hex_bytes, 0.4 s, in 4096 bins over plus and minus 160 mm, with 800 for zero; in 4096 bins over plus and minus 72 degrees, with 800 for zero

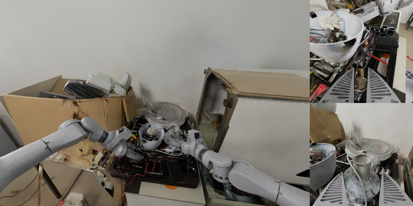R 152 564 596, -31 38 87, 94 1 34, 104. L -83 600 489, 64 74 20, 30 -1 -95, 35. Base. Camera 644, 0 47 88, 100 -1 0

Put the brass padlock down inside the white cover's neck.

8077FB8DC8008008001FD7EB80486D802803801B23800800800
